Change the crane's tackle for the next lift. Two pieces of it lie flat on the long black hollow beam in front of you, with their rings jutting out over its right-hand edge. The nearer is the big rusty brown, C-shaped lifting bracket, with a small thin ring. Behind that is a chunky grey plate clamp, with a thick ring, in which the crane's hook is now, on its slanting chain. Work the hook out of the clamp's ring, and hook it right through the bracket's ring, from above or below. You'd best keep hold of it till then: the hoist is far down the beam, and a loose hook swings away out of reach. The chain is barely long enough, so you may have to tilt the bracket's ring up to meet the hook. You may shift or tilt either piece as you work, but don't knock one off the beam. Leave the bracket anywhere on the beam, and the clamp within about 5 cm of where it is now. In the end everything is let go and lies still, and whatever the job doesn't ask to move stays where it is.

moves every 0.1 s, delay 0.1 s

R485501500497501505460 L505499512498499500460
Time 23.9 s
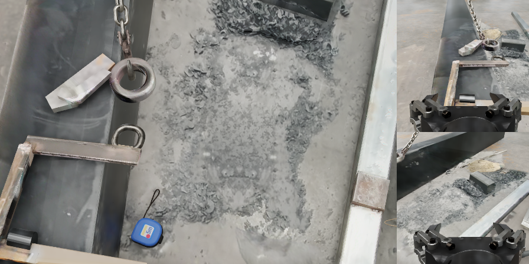C569 R614717315459558570585498553097e607693183 L421716283510557581599501487097e456685144

R470503499494501509460 L511498524496498500460
R461503500493501511460e505494496 L517493531497499500460e409467497
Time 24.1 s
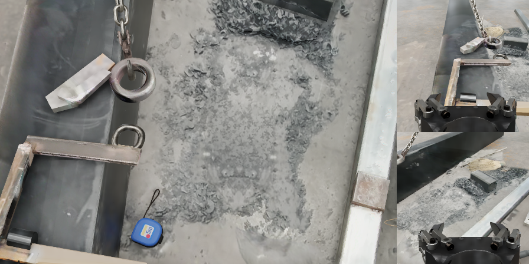C569 R611717315457559568586503551077e607693183 L421717286509560580599500489077e452685144

R461503500493501511469e507492495 L517495529496500500472e373436501
R461505498492500510480 L519503526493500500484e377440522
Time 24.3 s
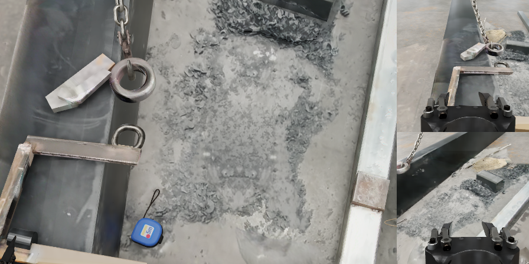C569 R603718315453558567586513549051e607692182 L424714293507560580600500491051e435680145

R461504499493500510490 L520503527492500500493e399458544
R461507496492499509500 L519501527493500501500e425475555
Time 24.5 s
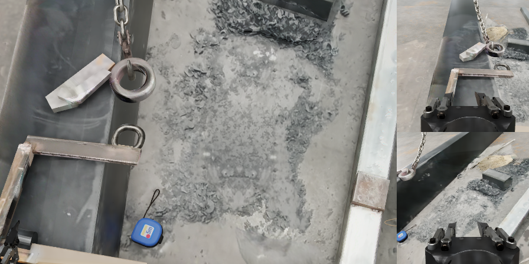C569 R596718316449557565585522547038e612687180 L427715298507564577600499493041e412669151

R460507496491499510500e541457501 L516498529495499501500
R461507497491499510500e534466508 L515498528496499500500
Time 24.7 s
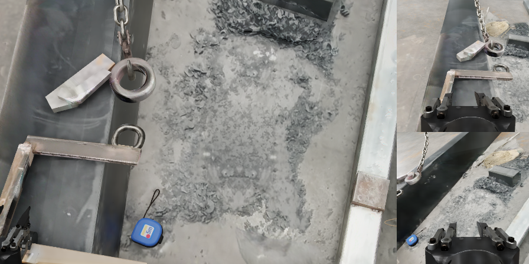C569 R588718316445556562584531545037e620679179 L430715304506567574600499494040e398665162

R461508497492499509500 L513498528496499501500e463491560
R461506498492500510500 L512499529495499501500e467490563
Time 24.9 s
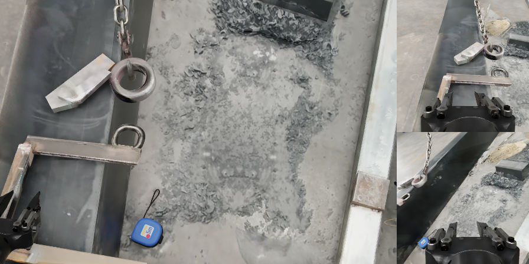C569 R581720316442555559581540543037e626673180 L433714310505570572600498495040e390664174

R461505498492500511500e517489515 L512499529495499501500
R461506498493500510500e515493516 L511499529496498500500
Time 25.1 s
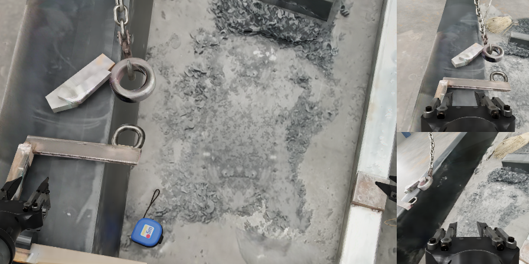C569 R573720316438553557578549539037e629671183 L436714315504572569600498496040e384663187

R461507497492500510500 L513499530496498500500e491502557
R461505498492500510500 L512499530496498500500e493499557
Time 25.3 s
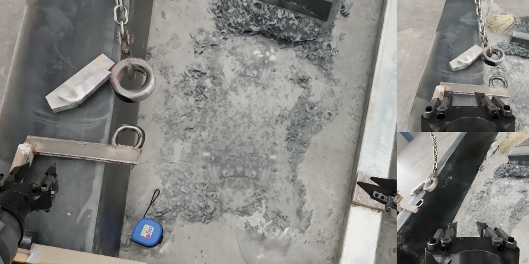C569 R564722316433551554573558535037e631671187 L440713323503575566600498498040e382665201

R462505500493501511500e507505518 L510499530496498501500
R461506499493500511500e508505519 L512500530495498500500
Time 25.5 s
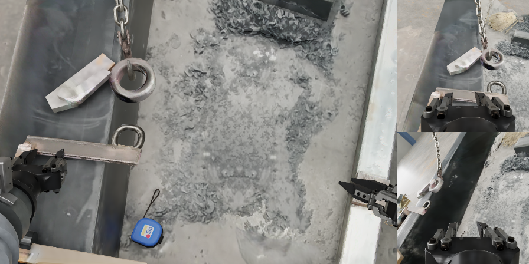C569 R559722316431549553570564532037e632673189 L441713327502577564600498500040e382666210

R462508499492500510500 L513500530495499500500e504499551
R463507500492501510500 L510499531496498500500e506496548
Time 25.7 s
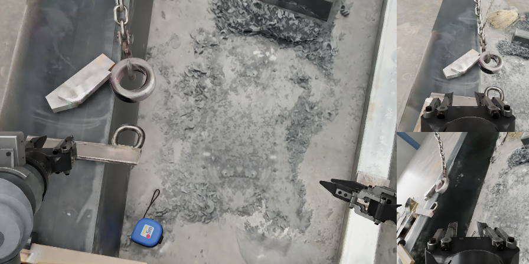C569 R551723316427546551565571528037e633674192 L444713333501579561600498501040e383667220

R462506500492501511500e504508520 L511500531496497500500
R462507500492501512500e507504524 L511501530495497500500
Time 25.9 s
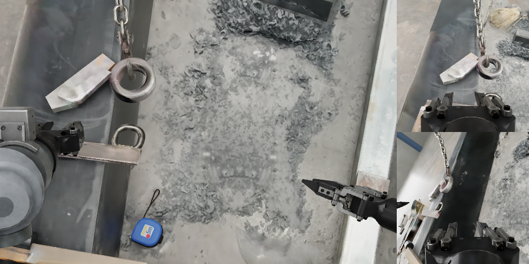C569 R544724317425543549559577523037e632678196 L447713339500581559600498502040e385667230

R463510499492500510500 L511501530495498500500e511493543
R463510500492501510500 L509501531496498501500e512489541
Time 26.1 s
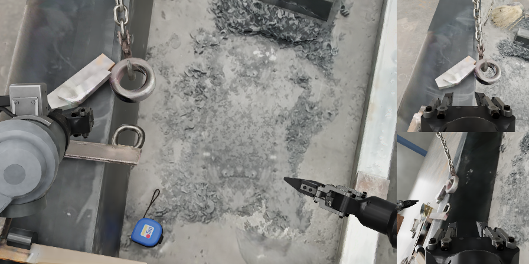C569 R536725318422539548553583519037e633679200 L450713344500583556600498504040e388668239

R463507501492501511500e496514520 L509502531496497500500
R463508501492501511500e498511523 L510503530495497500500
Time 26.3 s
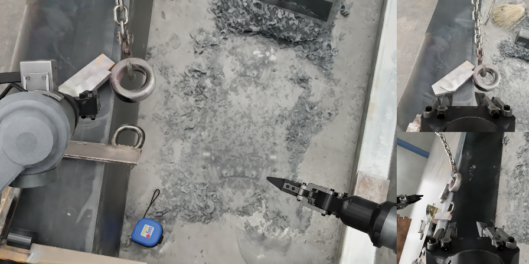C569 R529726318419536547547587514037e631683204 L452713351499585553600498505040e391666247

R464512500492500510500 L509503530495497500500e516488537
R463511501492501511500 L510503530495498500500e516483536
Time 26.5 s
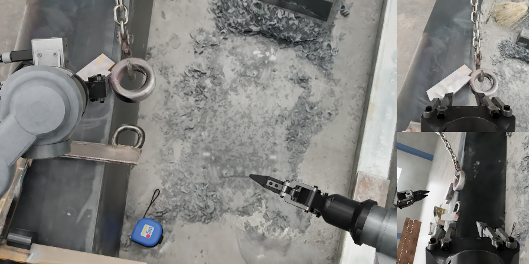C569 R522728319417532546540591509037e630686208 L455714356498586550600498507040e395665254

R463510503492502511500e487518518 L508504531495498501500
R463510503491502511500e490515522 L508506531495497500500
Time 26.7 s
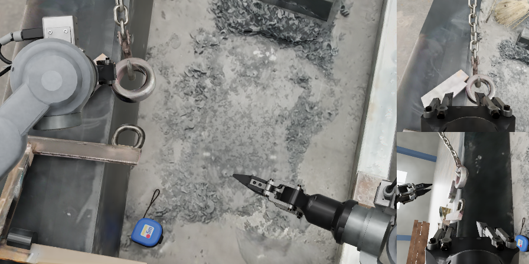C569 R515730320415527545532595504037e627691211 L457714362498588547600498508040e398662261

R464512501492500510500 L508506529495497500500
R464512504492501511500 L507508529495497501500e519477530
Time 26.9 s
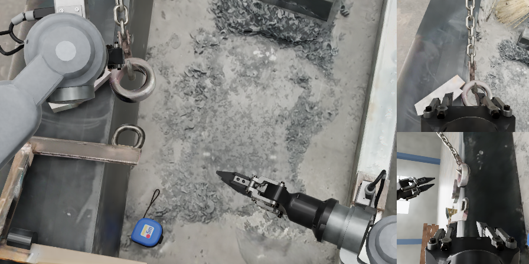C569 R508731321414523545525597498037e624694215 L460715368497590544599498510040e403659268

R464511506492501512500e478520517 L507509530495497501500
R467511506492501511500e482515519 L504510527496497501500
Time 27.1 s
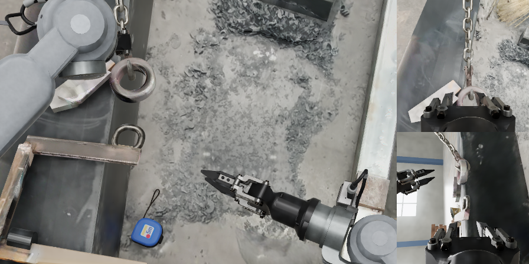C569 R501733322412519544517598493037e619699218 L462716374497591541599499511040e407655274

R479510502495501506500 L501507517497498500500
R482508502496501505500 L499508512498498500500e508481512
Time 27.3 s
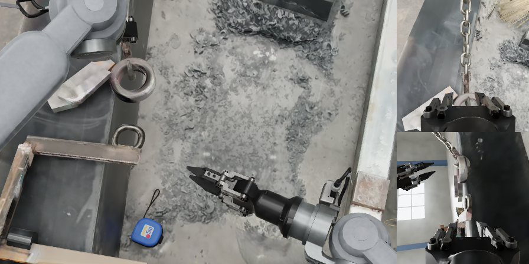C569 R495735324412515544511599488037e616701221 L464718379496592538599499513040e411652278

R483506505496501505500e491507513 L499509512498498501500e509482512
R484506505496500505500e493505516 L499510511
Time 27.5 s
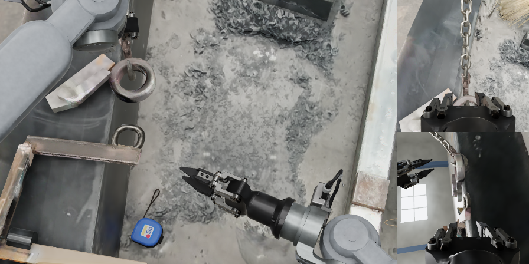C569 R492737325412513545507599485037e614703222 L464720381496593537599499514040e413649281

R487507502497500504500 L499508509498499500500
R490507502498500503500 L499507507e507487508
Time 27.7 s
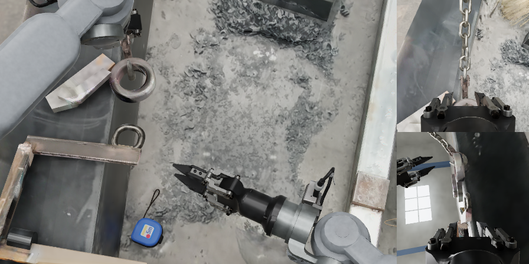C569 R489738326411511545504599483037e612704225 L464722383495593536599500515040e415647283

R490504502498500503500e497502510 L500505506e506482508
R493502503498500502500e500500511 L498502505499499501500
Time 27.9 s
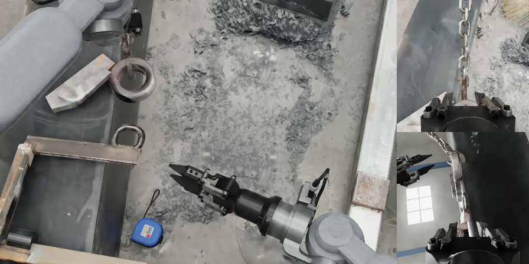C569 R487739326411510545502598482037e611705226 L465723384496594535599499515040e416645284

R494503500499500501500 L499503504
R496504501499500502500 L500503504
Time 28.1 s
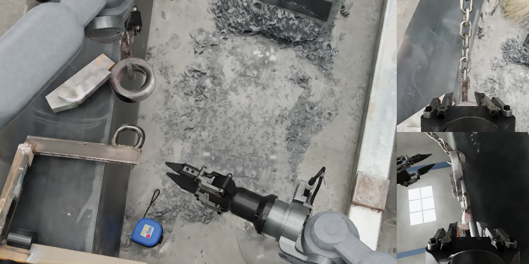C569 R486739327411509545500598481037e611705228 L465724385495594534599499516040e417643285

R494503501 L499503504e505485505
R494503502498500502500e501499509 L500504503e506482506
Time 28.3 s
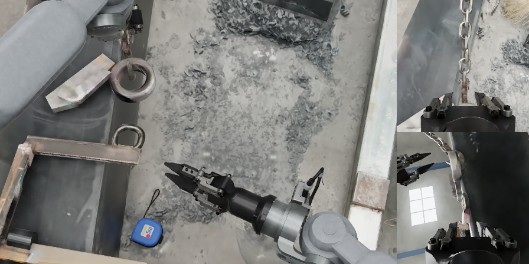C569 R485740327411508545499598480037e610706229 L465724386496594533599499516040e418642286

R495501501e503498510 L498501504499500502500
R499502499 L499501502
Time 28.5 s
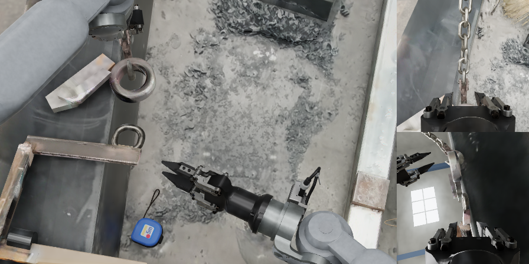C569 R484740328411507545497598479037e610706230 L465725386495594533599499516040e419639287

R500502499
hold
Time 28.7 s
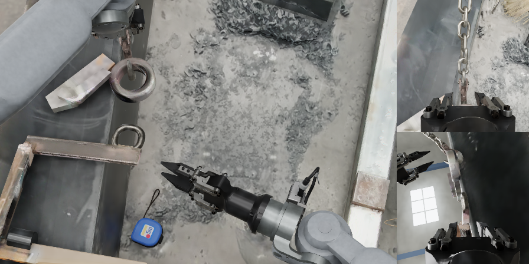C569 R484740327411508544498598479037e610705231 L465725386495594532599500516040e420638287

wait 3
R486500505 L499512508500498500500
R475501508 L499522514
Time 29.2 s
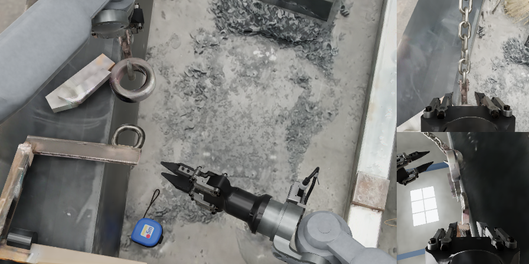C569 R483740328411508545498598479037e609706232 L465725387494594533599500516040e421639288

R473499507 L500526512500497500500
R478502506 L497521508
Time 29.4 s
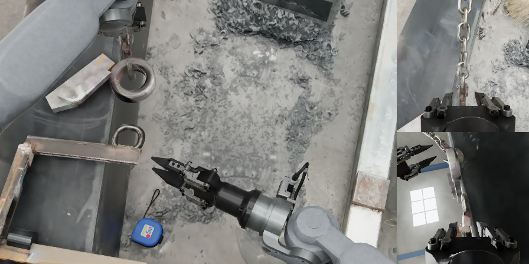C569 R478740330411507545498598479037e606707234 L465730390494594533598500518040e424641289

R482502507 L498516506e510497505
R484502505 L498514504e509494505
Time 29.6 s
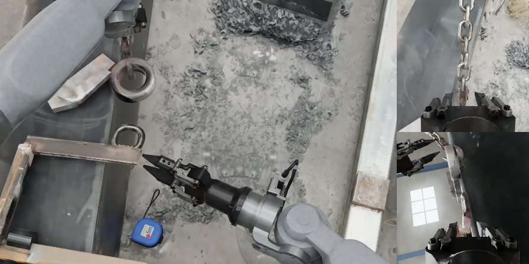C569 R475740331411507545497598479037e603709235 L465734392494594533598500519040e427642290

R487502504 L496509505
R489502503 L498507504
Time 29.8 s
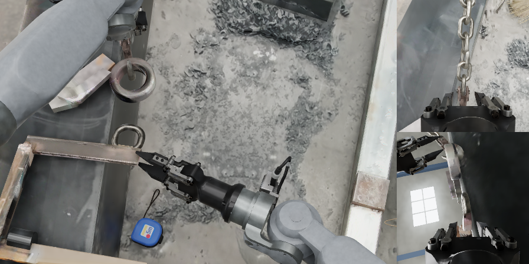C569 R472741333411507545497598479037e601710237 L465736393494594533598500519040e428641291

R491501503 L499507502
R493501502e498500507 L501508500
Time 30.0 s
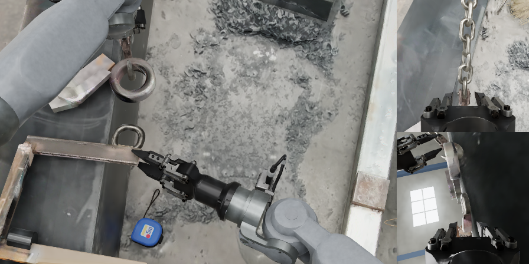C569 R470741333411507545497598479037e599710238 L464737394493594533598500519040e429641291

R494501501e499499507 L500507500e505495503
R494501501 L500507501e506493503
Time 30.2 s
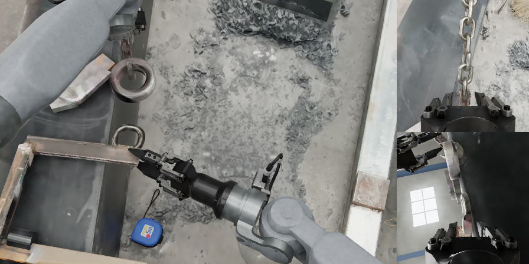C569 R469741334411507545497598479037e598710239 L464739393494594533598500519040e430641291

R495501501 L498504503
R495500502 L500503502
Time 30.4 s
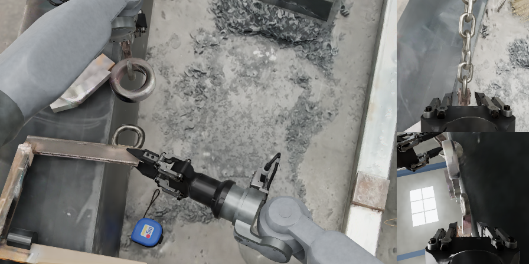C569 R468741334411508545498598479037e598710240 L464740394494594533598500519040e431640292

R496500500 L501502501
R498500500 L501502500
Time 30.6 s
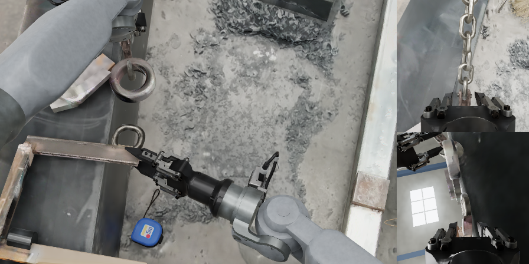C569 R467741335411507545498598479037e598711240 L464740394493594533598500519040e431640292

R498500499 L501502500
R498500499 L501502500
L501502499
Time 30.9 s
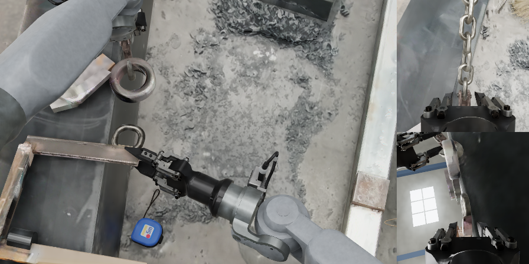C569 R467741335411507545498598479037e597711240 L464740394493594533598500519040e432640292

L500502499
hold
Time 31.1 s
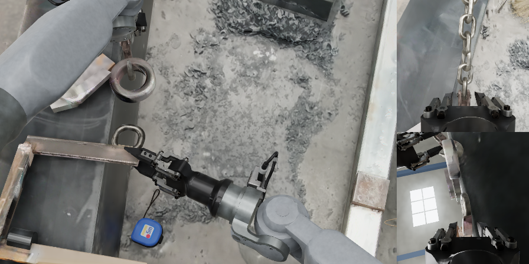C569 R467741335411507545497598479037e597711240 L464740394493594533598500519040e432640292

hold
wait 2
R500500500500500499464 L500500500500500500460
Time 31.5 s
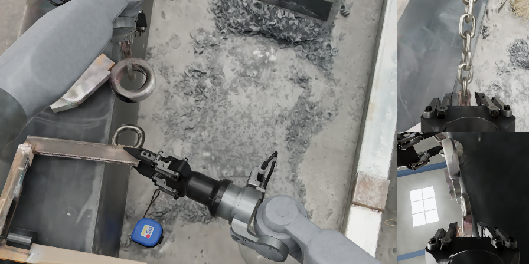C569 R467741335411507545498598479037e597711240 L464740394494594533598500519040e432640292

R500500500500500500464 L500500500500500500460
R500498500501500500476 L500500500500500500472
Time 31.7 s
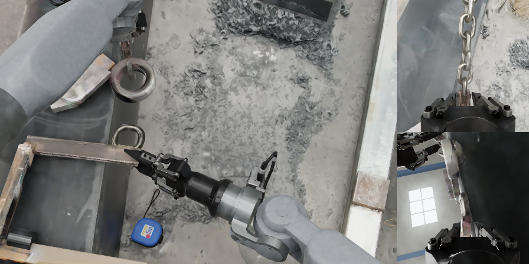C569 R467741335411508545498598479015e597711240 L464740394494594533598500519023e432640292

R500501500500500500486 L500500500500500500478
R500501500500500500486 L500500500500500500478
